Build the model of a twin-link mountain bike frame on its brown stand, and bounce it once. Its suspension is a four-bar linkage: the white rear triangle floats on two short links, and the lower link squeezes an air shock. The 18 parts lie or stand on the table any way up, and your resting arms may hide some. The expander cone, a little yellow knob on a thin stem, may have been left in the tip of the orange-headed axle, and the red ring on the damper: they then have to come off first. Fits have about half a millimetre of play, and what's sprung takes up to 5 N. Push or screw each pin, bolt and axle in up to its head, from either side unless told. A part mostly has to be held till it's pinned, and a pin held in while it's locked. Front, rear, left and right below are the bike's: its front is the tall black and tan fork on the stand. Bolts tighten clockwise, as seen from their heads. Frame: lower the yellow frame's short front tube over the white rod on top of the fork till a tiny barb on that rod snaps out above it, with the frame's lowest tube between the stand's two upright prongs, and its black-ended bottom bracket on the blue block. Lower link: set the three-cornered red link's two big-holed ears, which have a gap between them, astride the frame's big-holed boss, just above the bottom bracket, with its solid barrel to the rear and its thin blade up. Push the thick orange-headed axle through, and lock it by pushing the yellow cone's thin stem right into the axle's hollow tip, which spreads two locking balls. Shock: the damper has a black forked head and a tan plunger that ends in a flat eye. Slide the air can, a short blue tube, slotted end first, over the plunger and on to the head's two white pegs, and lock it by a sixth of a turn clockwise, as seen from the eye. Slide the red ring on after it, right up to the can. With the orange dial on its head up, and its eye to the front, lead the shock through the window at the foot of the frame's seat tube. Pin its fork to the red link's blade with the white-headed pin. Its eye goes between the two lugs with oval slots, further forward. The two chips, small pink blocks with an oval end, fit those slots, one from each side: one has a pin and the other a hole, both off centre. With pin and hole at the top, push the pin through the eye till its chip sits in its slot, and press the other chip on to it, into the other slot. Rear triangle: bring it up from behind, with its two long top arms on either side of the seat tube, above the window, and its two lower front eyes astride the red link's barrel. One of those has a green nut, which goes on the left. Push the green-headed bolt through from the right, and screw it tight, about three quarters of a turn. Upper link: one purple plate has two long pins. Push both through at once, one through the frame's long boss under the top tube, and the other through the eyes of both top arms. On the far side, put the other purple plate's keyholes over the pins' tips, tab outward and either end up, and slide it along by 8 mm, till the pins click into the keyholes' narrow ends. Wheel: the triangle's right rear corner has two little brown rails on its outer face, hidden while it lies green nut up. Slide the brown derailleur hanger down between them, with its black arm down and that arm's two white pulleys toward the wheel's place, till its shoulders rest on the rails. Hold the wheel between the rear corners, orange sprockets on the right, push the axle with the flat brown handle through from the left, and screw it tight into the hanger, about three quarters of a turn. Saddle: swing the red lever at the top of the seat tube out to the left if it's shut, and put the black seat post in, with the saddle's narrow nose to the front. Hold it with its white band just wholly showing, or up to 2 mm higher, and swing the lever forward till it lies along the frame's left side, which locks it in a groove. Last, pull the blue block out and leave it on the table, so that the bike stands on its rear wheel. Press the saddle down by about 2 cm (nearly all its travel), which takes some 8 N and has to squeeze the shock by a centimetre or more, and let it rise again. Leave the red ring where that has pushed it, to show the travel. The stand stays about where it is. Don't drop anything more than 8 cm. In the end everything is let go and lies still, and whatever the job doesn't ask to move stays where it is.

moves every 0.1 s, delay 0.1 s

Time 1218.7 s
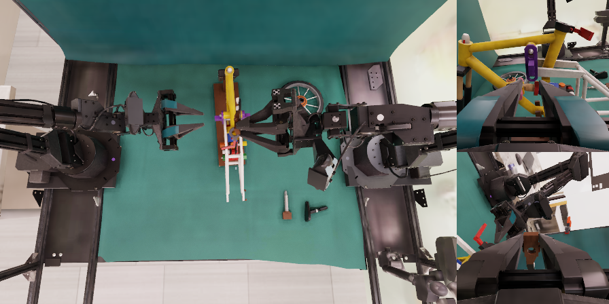C577 R505605281403526499476409534019 L486638300600498506506514401021

R489503469479498508490
R490503471479498507490
R491503473479499506490
R493503476480499505490
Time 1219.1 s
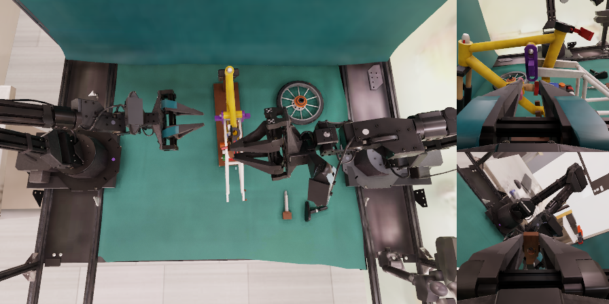C577 R502607270402517490480418554019 L486638300600498506506514401021

R494503478480499505490
R495505482482500504490
R496505486482501504490
R497508493483502503490
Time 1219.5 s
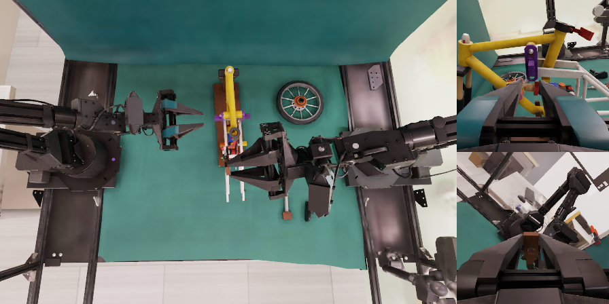C577 R501609262401509485483434573019 L486638300600498506506514401021

R498509499483502502490
R499511504484503501490
R499510505484503502490
R500512506483503502490
